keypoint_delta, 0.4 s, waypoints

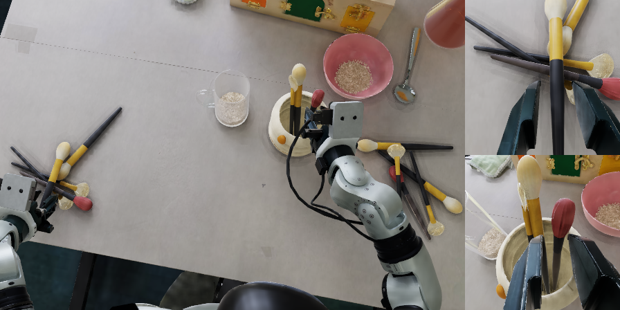R 143 784 280, -20 47 86, 97 21 12, 21. L -342 876 151, 13 77 63, 98 -1 -20, 29. Camera 908, 0 97 25, 100 0 0

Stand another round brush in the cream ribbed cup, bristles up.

R498506499499500498499500499 L502501501471500506529500494
